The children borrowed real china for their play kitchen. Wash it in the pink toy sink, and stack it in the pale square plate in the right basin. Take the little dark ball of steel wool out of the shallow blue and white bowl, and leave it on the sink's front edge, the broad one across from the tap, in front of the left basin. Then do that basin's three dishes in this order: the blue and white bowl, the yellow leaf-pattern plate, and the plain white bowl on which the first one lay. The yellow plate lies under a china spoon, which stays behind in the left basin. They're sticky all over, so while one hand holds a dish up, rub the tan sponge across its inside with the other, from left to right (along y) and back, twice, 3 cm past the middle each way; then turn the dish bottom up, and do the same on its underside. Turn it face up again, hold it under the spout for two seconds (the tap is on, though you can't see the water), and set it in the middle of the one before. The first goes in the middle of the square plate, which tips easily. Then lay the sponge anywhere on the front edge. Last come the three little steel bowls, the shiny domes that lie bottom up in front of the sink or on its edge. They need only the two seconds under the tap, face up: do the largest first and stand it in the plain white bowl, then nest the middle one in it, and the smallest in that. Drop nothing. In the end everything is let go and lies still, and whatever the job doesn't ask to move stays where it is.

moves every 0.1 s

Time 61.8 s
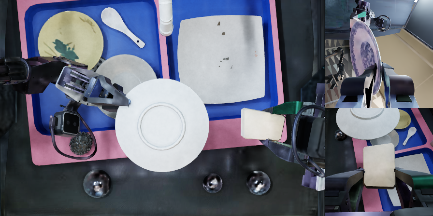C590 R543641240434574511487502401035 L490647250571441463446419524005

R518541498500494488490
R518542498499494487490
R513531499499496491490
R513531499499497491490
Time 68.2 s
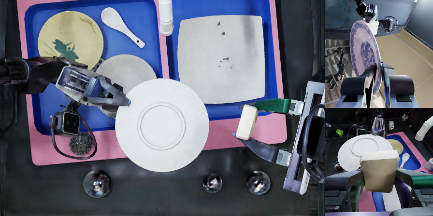C590 R531628243418554519477500403034 L490647250571441463446419524005

R499497499
R499497499
R499497499
R499497499
R499497499
R499497500
R499497499
R499498499
hold
R499497499
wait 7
R504506499500499497490
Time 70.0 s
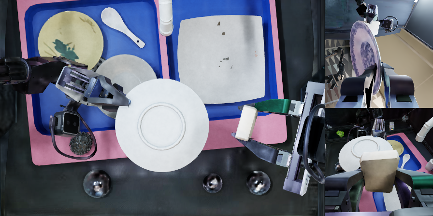C590 R530628243418553519477499403034 L490647250571441463446419524005

R507513499500498494490
R513525497500495488490
R519534498501494484490
R516532501501497486490
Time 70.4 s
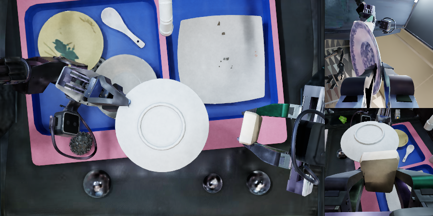C590 R534634240424563514483502401034 L490647250571441463446419524005

R517534501501497485490
R519539500501496482490
R517534502501497485490
R518536501500496484490
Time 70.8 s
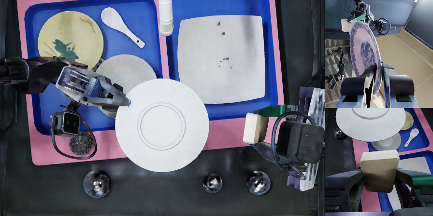C590 R539644239434575511489504401034 L490647250571441463446419524005

R520541500500495482490
R517535500500497485490
R518536499500497484490
R521540498501495482490
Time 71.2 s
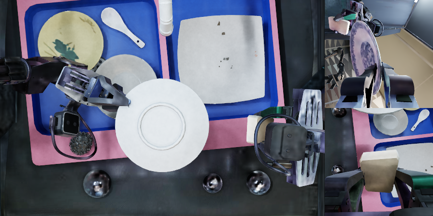C590 R544654238448585507496506400034 L490647250571441463446419524005

R517535500501496484490
R518535501500496484490
R521539500500495482490
R519533500500496484490
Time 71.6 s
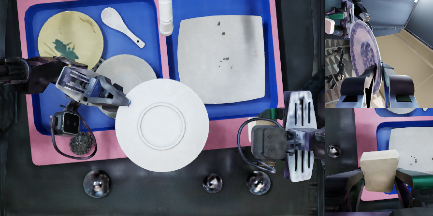C590 R550665237463593505503506400034 L490647250571441463446419524005

R520535499500496483490
R523539499501495482490
R520533500501496485490
R521534500500496484490
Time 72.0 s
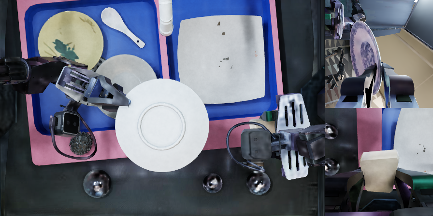C590 R555675236479598504510506401034 L490647250571441463446419524005

R523538499500495482490
R521532500500496484490
R522532500500496484490
R524537499500496481490
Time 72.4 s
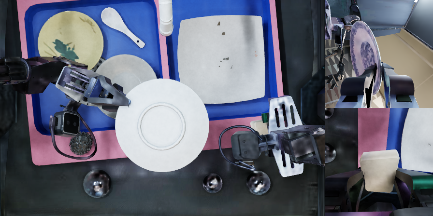C590 R560686235496600504517505402034 L490647250571441463446419524005

R521531499500497484490
R523532500500496484490
R525536500499495482490
R521529500499496485490
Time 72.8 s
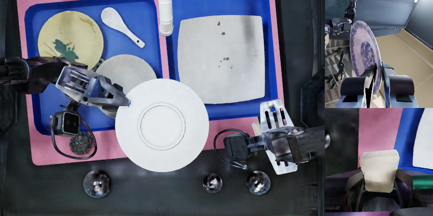C590 R566696234514599505523501403034 L490647250571441463446419524005

R517528500500498488490
R516531500500498490490
R514529502500498493490
R512524502499499496490
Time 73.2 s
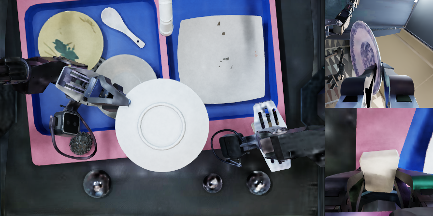C590 R568705234521598505525500403034 L490647250571441463446419524005

R509514502499500497522
R509508502500500497522
R508504502501500492518
R509503502502500486500
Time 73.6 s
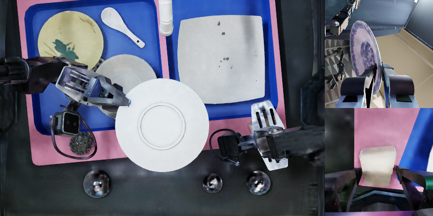C590 R568707234525597506525500403054 L490647250572441463446419524005

R509503501503500481500
R508503501504501480500
R508502501504500479500
R508502501504500479500
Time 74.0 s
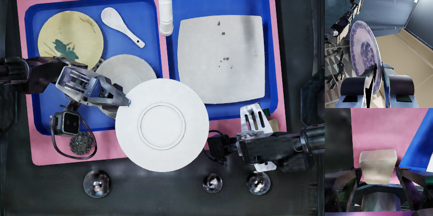C590 R568707234544589511525500403054 L490647250572441463446419524005

R508502501504500480500
R508502501504501481500
R508502501502501487500
R508502501500500493500
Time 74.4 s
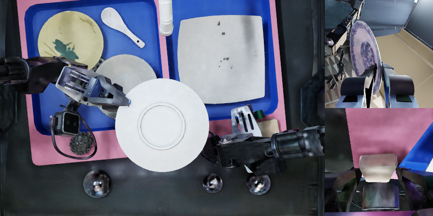C590 R568707234559580515525500403054 L490647250572441463446419524005

R509502501499500496460
R509502501500501497460
R508503500499501497460
R508502499499501498465
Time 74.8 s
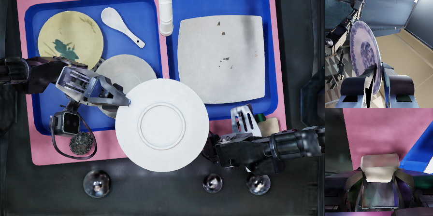C590 R568708235559579516525501403036 L490647250572441463446419524005

R508503499499500498465
R508503499499501497465
R508503500
R508502499
R507487499497501503490
R507472499496501508490
R504461501496502515490
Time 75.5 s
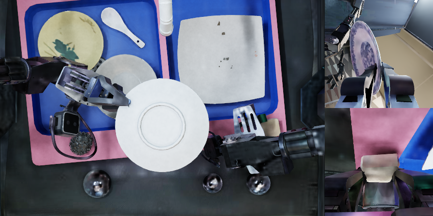C590 R568703234553584513524500403036 L490647250572441463446419524005

R503459503496504518490
R501461504496505520490
R500464505497506521490
R499465505497506521490
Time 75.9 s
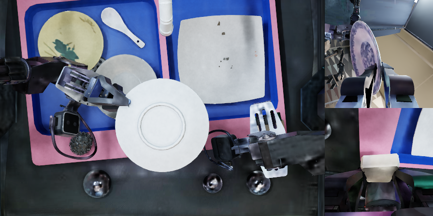C590 R565690234533594508520501402036 L490647250572441463446419524005

R498465505497506521490
R498466506497506521490
R497467506496506521490
R496467506496506522490
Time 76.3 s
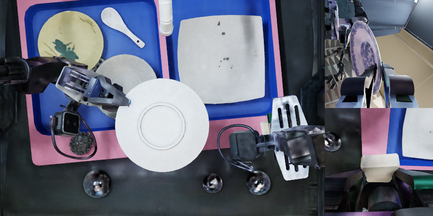C590 R562677235507600502514501401036 L490647250572441463446419524005

R494467506497506522490
R491467506498506522490
R489467505498506522490
R484464505499506522490
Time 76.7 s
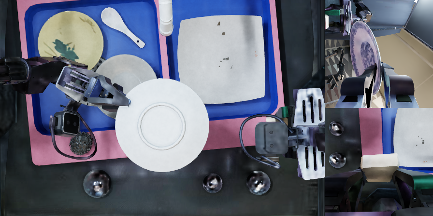C590 R558664237477597500504501400036 L490647250572441463446419524005

R481464505500506522490
R478465504501506522490
R476464504501506523490
R474464505502506522490
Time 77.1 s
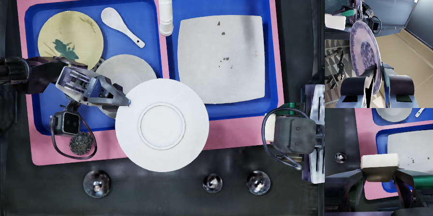C590 R550651239451587503495501400036 L490647250572441463446419524005

R471463506503507523490
R470464507503507522490
R470464506504507522490
R470464506504507522490
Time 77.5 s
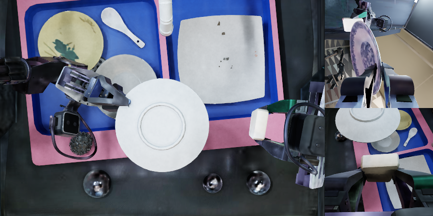C590 R540640241433573510485501401036 L490647250572441463446419524005

R470466505504506522490
R475470505504505518490
R480477505503504514490
R489487503502502508490
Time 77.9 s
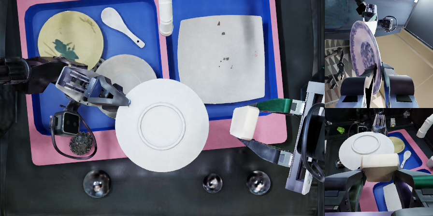C590 R531628242418555518478499403036 L490647250571441463446419524005

R495495501502501503490
hold
hold
hold
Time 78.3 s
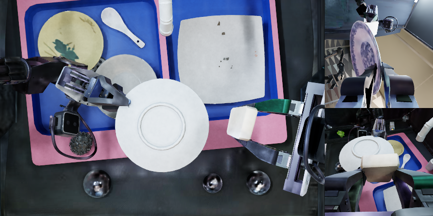C590 R530628242418553519477500403036 L490647250571441463446419524005

hold
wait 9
R494500500
R487500499
R474500500
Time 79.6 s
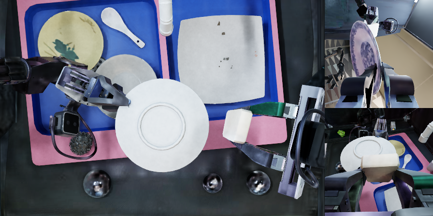C590 R527628241418554519478500402036 L490647250571441463446419524005

R465499501
R466499502
R465499502
R462499501
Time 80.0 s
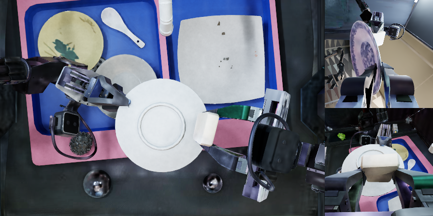C590 R515629240418554519478500403036 L490647250571441463446419524005

R459498501
R459498503
R459497502
R463498503
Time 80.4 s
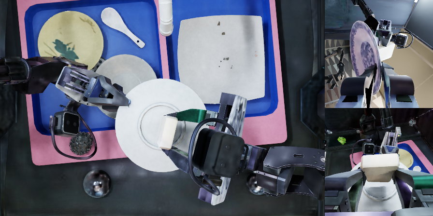C590 R500630239418554519478500403036 L490647250571441463446419524005

R466503503
R467508503
R476516505
R485522505
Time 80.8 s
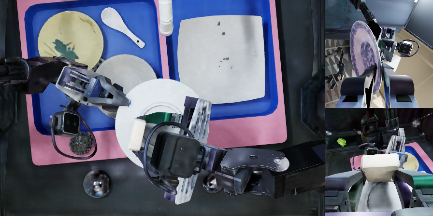C590 R490634238418554519478500402036 L490647250571441463446419524005

R493521506
R498521506
R501516506
R502513507
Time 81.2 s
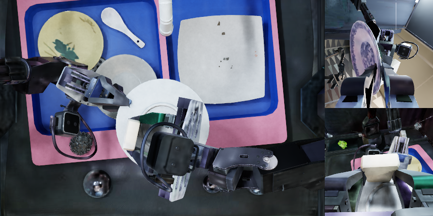C590 R487638237416551518479500402036 L490648250572441463446419524005

R510508507
R519507507
R533506506 L499498500
R544505506499502498490 L498497499
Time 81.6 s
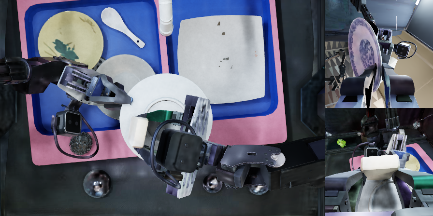C590 R492639239416551518479500402036 L491648251573442464447419523005

R542504504 L497496497
R543505503 L497495497
R544509504499501497490 L498496498
R536507503 L498496499
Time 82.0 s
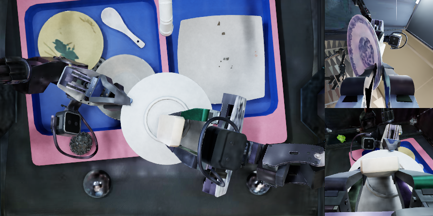C590 R504638239416551518478500402036 L491648250573442463447419523005

R529509502 L498496499
R525509501 L498497499
R511508502 L498496499
R497507502 L498497499
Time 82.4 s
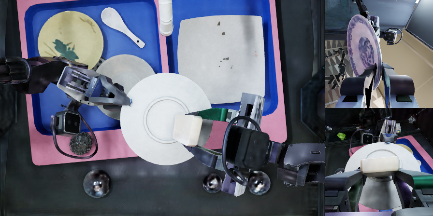C590 R511638239416551518478499402036 L491648250572442463447419524005

R480507502 L499497499
R467506504 L499497499
R470504505 L499496500
R469505507 L499497502
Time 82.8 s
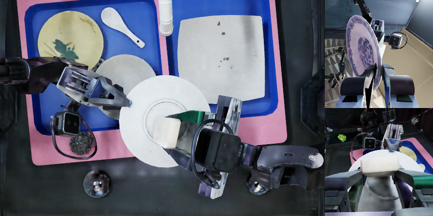C590 R501639238417552518479499402036 L490648249572442462447419524005

R465506506 L499497502
R469506506 L499497502
R475508507 L500496502
R478511507 L501495503
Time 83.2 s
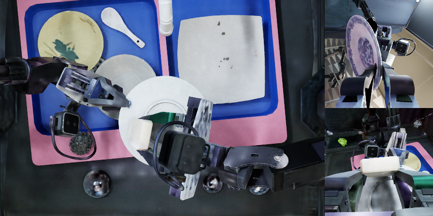C590 R490639238416552518479500402036 L490648249572442462447419524005

R494509508 L500496502
R510506507 L500496503
R528504506 L500497502
R541504507 L500496501
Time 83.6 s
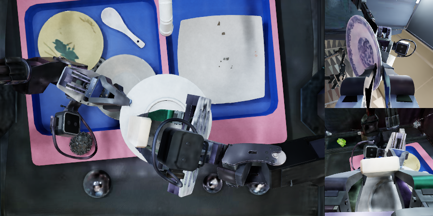C590 R492639239416551518479500402036 L491648250573442463447419524005

R539506504 L499496500
R541511502499502497490 L498495499
R543514503500502497490 L499495499
R537513502 L499495499
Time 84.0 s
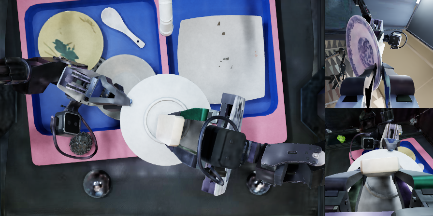C590 R505639239416551519478499402036 L491649250573442463447418524005

R529512501 L498495499
R525513502 L499496499
R511510502 L499495500
R497508502 L499495500
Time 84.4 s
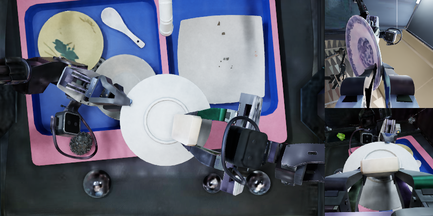C590 R510640239416551519478499402036 L491649250573442463447418524005

R481507502 L499495500
R467505504 L498495500
R471504505 L499495501
R469504506 L500496502
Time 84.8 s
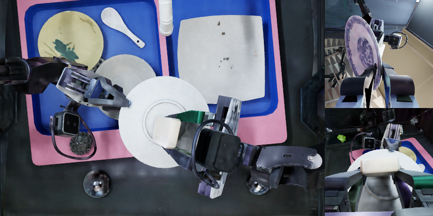C590 R501639238416552518478500402036 L490648249572442462447419524005

R465506507 L500496502
R468506507 L500496502
R474510506 L500496502
R478511507 L501495503
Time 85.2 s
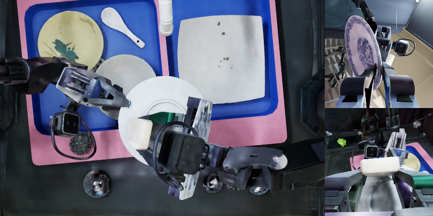C590 R490640238416552518479500402036 L490648249572442462447419524005

R487508507 L501497502
R496507506 L501496502
R503490506 L501497501
R508477506 L500497501
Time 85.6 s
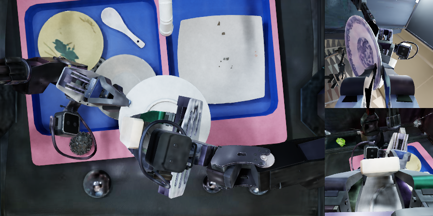C590 R488640238418554519478501402036 L490648250572441463446419524005

R521473506498501499490 L500497501
R533472505498501499490 L500497500
R537473505 L501498500
R541483504499500498490 L501498500
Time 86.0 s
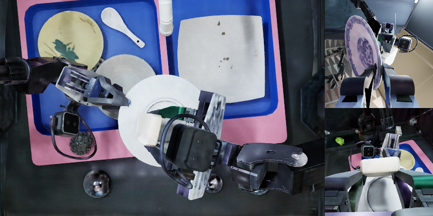C590 R497632240419556519476500403036 L490648250572441463446419524005

R544492503499499497490
R548494503499499497490
R536496502 L501497500
R536498502499500497490 L501498500
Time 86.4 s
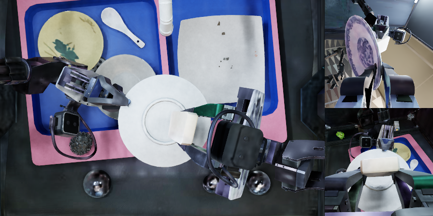C590 R510630241421558519477499403036 L490648250572441463446419524005

R540500502499500496490
R545499503499499496490
R534500502500499497490 L501498500
R532502502500499497490
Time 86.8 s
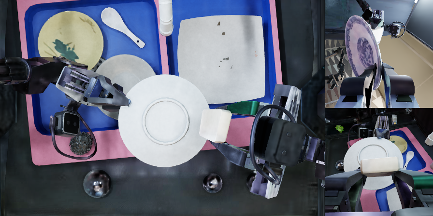C590 R521629241423561518477499403036 L490648250572441463446419524005

R531502502500500497490
R530502501499499496490
R525503502500499497490
R520504503
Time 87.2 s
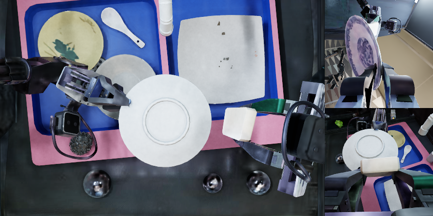C590 R530628242424563517477499403036 L490647250572441463446419524005

R516504501500500498490
R514504501
R512504501
R511503502500500498490
